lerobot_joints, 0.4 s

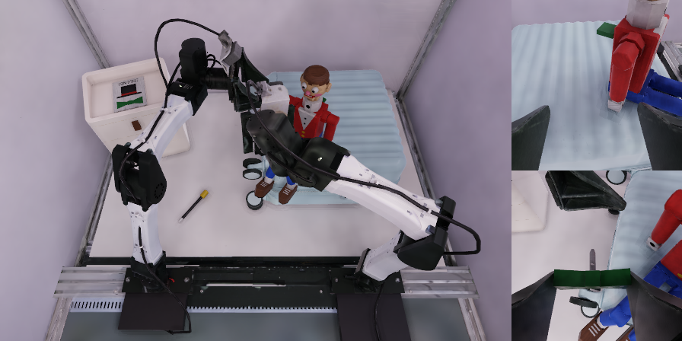R joints 61 85 96 -40 43 23, 276 -11 379, 91 25 -34, 25 -97 -6, 65. L joints -19 119 113 0 74 4, 429 -15 359, -6 -100 -2, -100 6 2, 85. Camera -198 -24 971, 52 4 -85, 1 -100 -4
{"right_j1.pos": 61.4, "right_j2.pos": 85.0, "right_j3.pos": 96.4, "right_j4.pos": -39.6, "right_j5.pos": 42.7, "right_j6.pos": 23.5, "right_grip.pos": 77, "left_j1.pos": -19.0, "left_j2.pos": 118.6, "left_j3.pos": 113.0, "left_j4.pos": -0.3, "left_j5.pos": 74.4, "left_j6.pos": 4.0, "left_grip.pos": 99}

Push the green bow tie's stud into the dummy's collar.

{"right_j1.pos": 54.6, "right_j2.pos": 75.8, "right_j3.pos": 96.7, "right_j4.pos": -53.4, "right_j5.pos": 50.0, "right_j6.pos": 25.9, "right_grip.pos": 30, "left_j1.pos": -23.8, "left_j2.pos": 124.4, "left_j3.pos": 121.5, "left_j4.pos": -0.8, "left_j5.pos": 84.1, "left_j6.pos": 3.5, "left_grip.pos": 99}
